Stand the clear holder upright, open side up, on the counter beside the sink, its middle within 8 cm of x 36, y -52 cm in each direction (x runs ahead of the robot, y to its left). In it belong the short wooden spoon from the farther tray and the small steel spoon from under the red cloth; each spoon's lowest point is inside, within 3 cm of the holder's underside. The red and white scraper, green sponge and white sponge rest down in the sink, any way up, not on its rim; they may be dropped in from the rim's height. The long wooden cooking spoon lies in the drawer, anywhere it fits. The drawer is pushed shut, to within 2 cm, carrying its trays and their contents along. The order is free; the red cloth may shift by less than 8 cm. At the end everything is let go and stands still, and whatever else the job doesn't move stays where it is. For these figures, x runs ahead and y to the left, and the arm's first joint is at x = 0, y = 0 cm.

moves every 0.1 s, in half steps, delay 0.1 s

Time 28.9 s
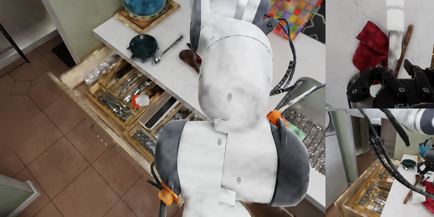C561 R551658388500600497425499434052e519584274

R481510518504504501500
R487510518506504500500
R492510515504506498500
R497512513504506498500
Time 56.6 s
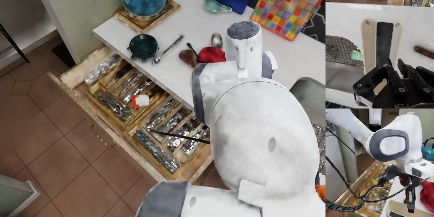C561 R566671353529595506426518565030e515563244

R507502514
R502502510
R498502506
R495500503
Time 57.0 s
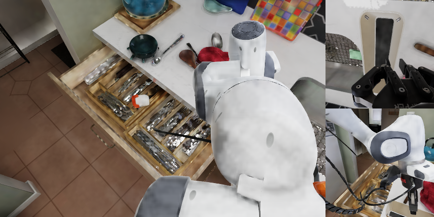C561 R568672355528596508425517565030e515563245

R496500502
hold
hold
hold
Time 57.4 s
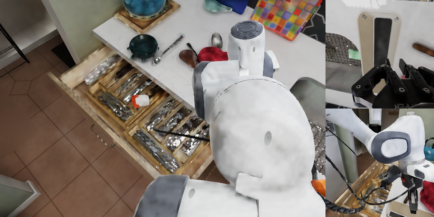C561 R567672355528596508425516565030e515562244

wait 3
R480464480
R462428461
R435426456502492501509
R410434454504486501509
R402458454506484502507
R399492457504482501509
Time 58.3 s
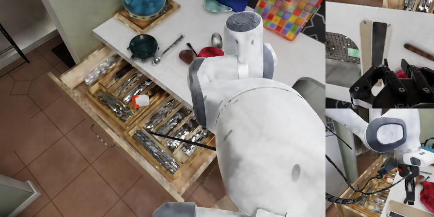C561 R558662354526596512421514560039e516560237

R398514464504480501510
R400526474506478502508
R400530481509476502510
R403530484510474501510
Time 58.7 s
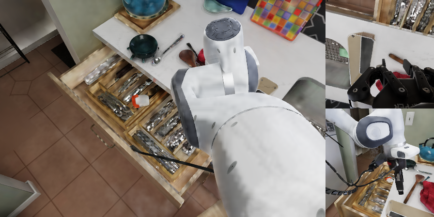C561 R545663352523596516416512552049e517558231

R403528484510474501508
R403526484510472501510
R401526482509472502510
R403524484509472502507
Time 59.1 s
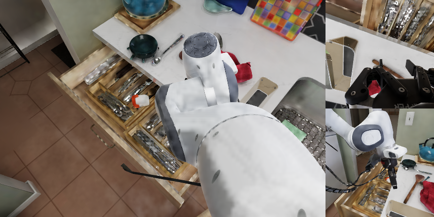C561 R531668353520595523409509542064e516558230

R401526485509472502510
R403526487510470501510
R404528488510470501510
R406534495510470501510
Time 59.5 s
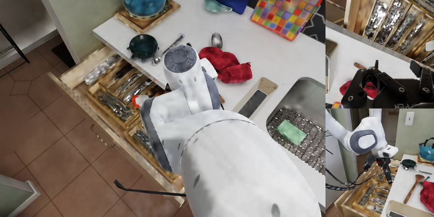C561 R514672354514594531404505528079e514558230

R409538500510468501510
R411542507508468499508
R413550514507470501500
R414554523507470501500
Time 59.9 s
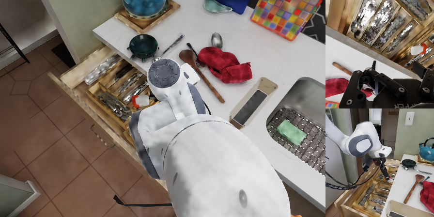C561 R503675355509593537401503515088e512558232

R415556527507470504500
R420558534507472501500
R423560542507472501500
R425558549508472499500
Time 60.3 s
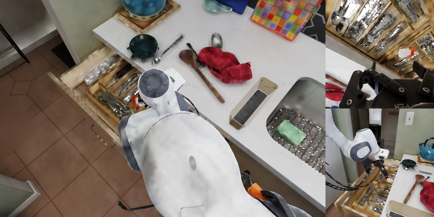C561 R491683359501591541400501501088e506561239

R427558553508472499500
R432560557510472501500
R436560558510472501500
R440562562510472501500
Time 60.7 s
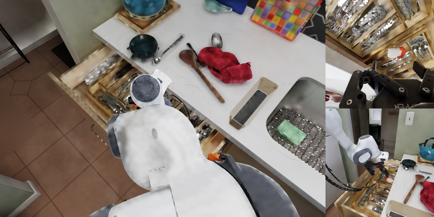C561 R478692366493589545401500486088e501567250

R443564565510472501500
R445564566509472502500
R457568564507480501500
R469564560504488501500
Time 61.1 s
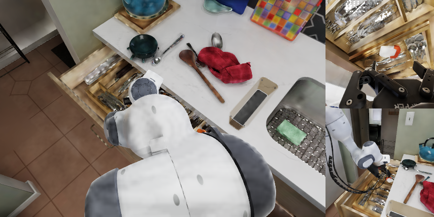C561 R471700373486587547404500473088e500574261

R478558552503494500500
R479550545
R481540537
R483530528
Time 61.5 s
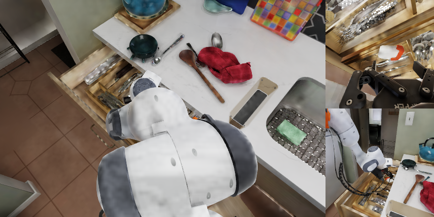C561 R469708379486587547404499472088e500580269

R486524522
R487518518
R488516516
R490516515
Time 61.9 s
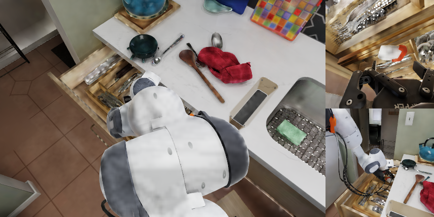C561 R468711382485587547404499472088e500584272

R491518513
R492516512
R492512509
R493506505
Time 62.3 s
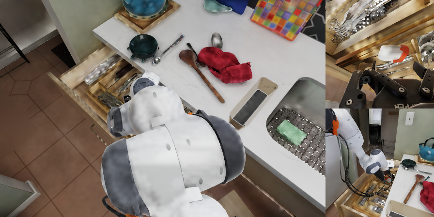C561 R468714384485587547404499472088e499586274

R495502503
R494500500
R494500500
R494502500
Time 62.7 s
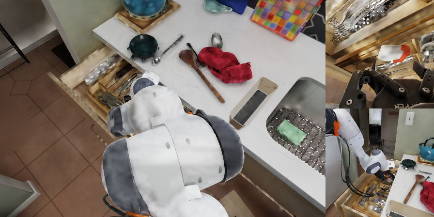C561 R468714385485587547404499472088e499587274

R494502500
R494502498
R496502499
R496500499
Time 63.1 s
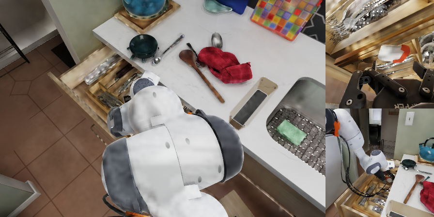C561 R467714385485587547404500471088e499587274

hold
hold
hold
hold
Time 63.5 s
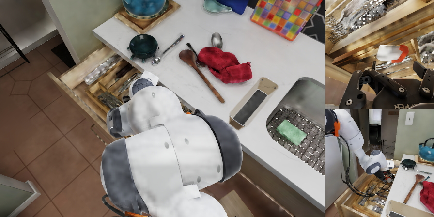C561 R467714385485587547405500470088e499587274

hold
hold
hold
hold
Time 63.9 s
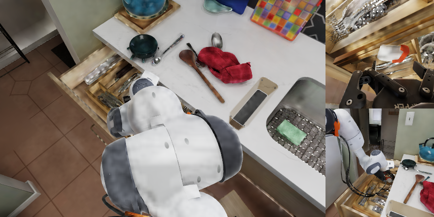C561 R467714385485587548405500470088e499587274

hold
hold
hold
hold
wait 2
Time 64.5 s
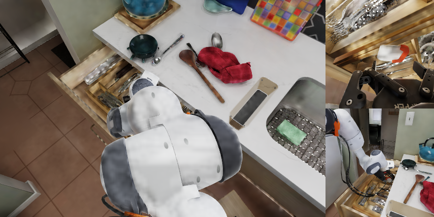C561 R467714385485587548404500470088e499587274

R499512507
R497524513
R494532519
R494532519
R494530519
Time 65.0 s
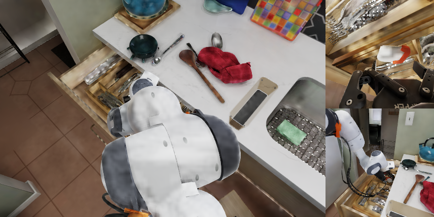C561 R467717386485587547404500471088e498589276

R494526519
R495524517
R494522516
R495518514
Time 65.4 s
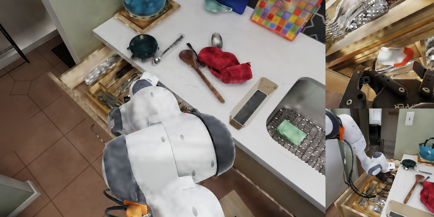C561 R466720388485587547404500470088e498592278

R497516513
R497514513
R498512509
R499508507
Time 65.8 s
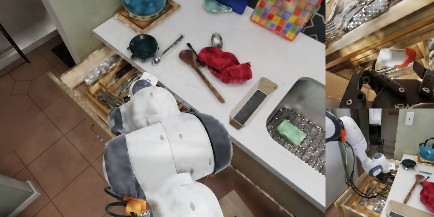C561 R466721389485587547404500470088e497594279

R499506504
R499504504
R499504504
R499504504
R499504504
hold
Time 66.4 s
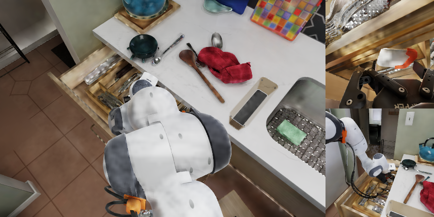C561 R466722389485587547404500471088e497595279

hold
hold
hold
hold
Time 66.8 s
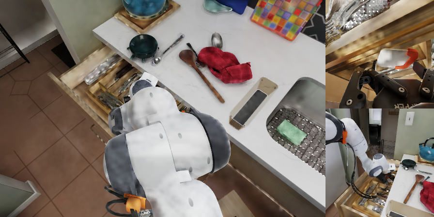C561 R466723390485587548404500471088e497595280

hold
R500498497500500500460
R500498497500500500460
R500500497500500500460
R500500497500500500460
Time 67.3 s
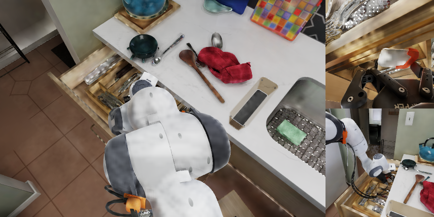C561 R465722390485587548404500470079e497595280

R503500497500500500460
R503500497500500500460
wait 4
R503482487
R507466477
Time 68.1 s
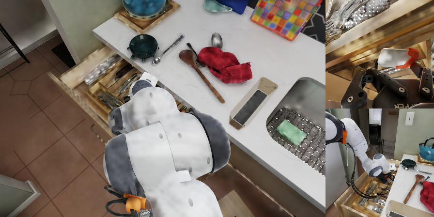C561 R466722390485586548404500471079e497594279

R514428457
R520392438
R521380431
R524382428
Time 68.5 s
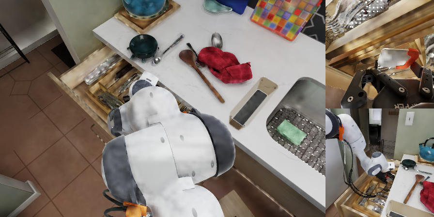C561 R467713387485585550404501470079e498588275

R520418438
R515454449492500501490
R510480464492500501490
R505494476492500501490
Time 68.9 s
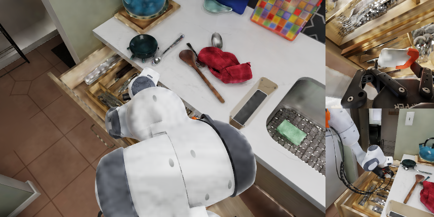C561 R469703381485585550404501470079e500580268

R503498481494500500490
R502496486
R501492490
R501490493
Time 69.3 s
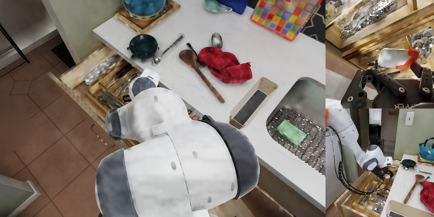C561 R469704379486586549404501470079e500579267

R501492496
R500496497
hold
hold
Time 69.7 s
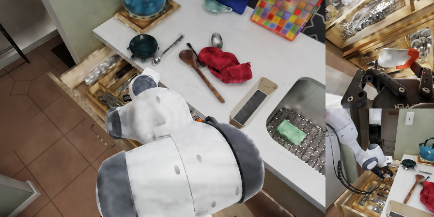C561 R469702378485587548404500471079e501577266

R499504502
R499502504
R499502504
R499502504
R499502504
R499502504
R499502504
R529476483494498498490
R558450461488496492490
R585426439484494488490
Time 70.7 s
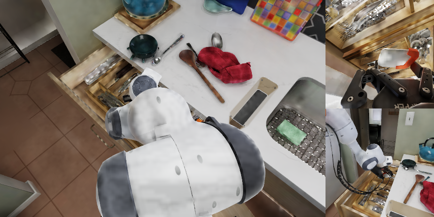C561 R470702378486587547404500470079e502576264

R603404422481492486490
R606394409479492484490
R604394402478492486490
R604402402478492486490
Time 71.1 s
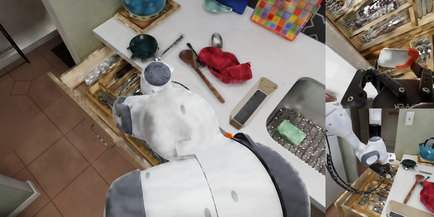C561 R484691371490592538405503468079e507568254

R607408408479490484490
R604424421481492486490
R599438435482492487490
R593448446485494487490
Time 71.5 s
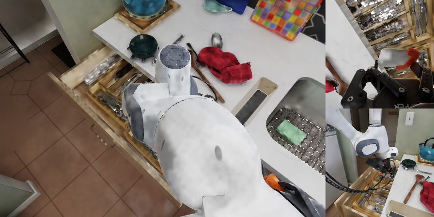C561 R501677359495596526407505464079e511560239

R594458457485494487490
R595462464485494487490
R599462469486492488490
R602460478486492488490
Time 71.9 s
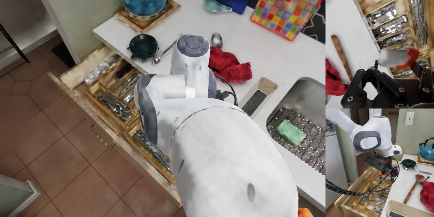C561 R511672353499598520408506462079e513559233

R602460483488494487490
R603462486486494485490
R603462489486494485490
R603464489485494487490
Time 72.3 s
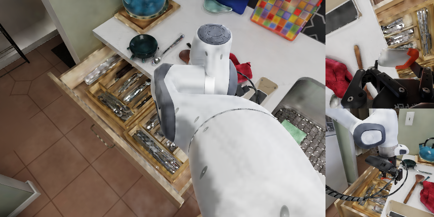C561 R525667350503599513409508460079e514558231

R604464490486494488490
R606464492485494487490
R607464493485494487490
R606466494485494487490
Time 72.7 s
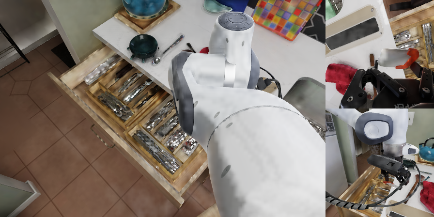C561 R541662346508600506410509457079e516558231

R606472497485494487490
R610476498483494486490
R610478498483494486490
R612484500482494487490
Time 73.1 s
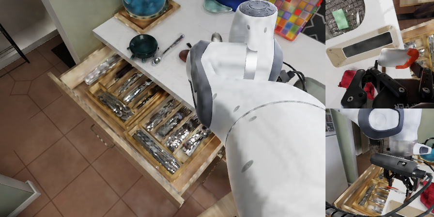C561 R555657344512599499412510454079e518559233

R613486498482494487490
R613490498482494487490
R615496497483494486490
R615500497483494486490
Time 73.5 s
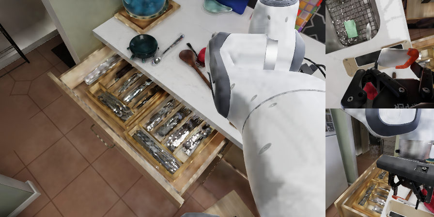C561 R569656342517598492413511451079e520560237

R615504497483494486490
R615510497482494487490
R615516497482494487490
R613520495482494487490
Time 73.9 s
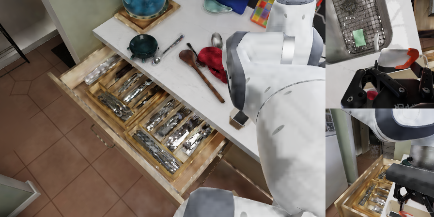C561 R582657339521597487415511449079e523562241

R609530494483494486490
R604540493482494484490
R602544493482494484490
R585554497483494486490
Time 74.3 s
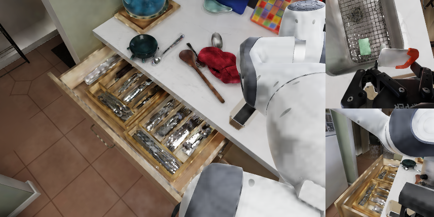C561 R597663336526594478417511446079e527565248

R568558501485494487490
R554556505489494488490
R546548508492494488490
R542536510494494489490
